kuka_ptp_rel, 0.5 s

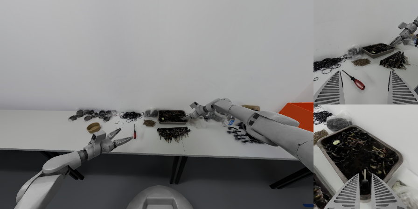R joints 10 -41 -66 -46 37 -23 47, 735 -260 76, 45 46 -76, 71 -70 0, 28. L joints 84 19 -26 -121 -16 17 -48, 474 252 153, 78 -54 -31, -57 -82 1, 119. Base. Camera 49 25 671, 84 0 -54, 0 -100 0

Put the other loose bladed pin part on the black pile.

R: PTP_REL {A1 -0.23, A2 1.16, A3 -0.20, A4 2.28, A5 -0.28, A6 1.44, A7 0.18}
R: GRIP(29.7)
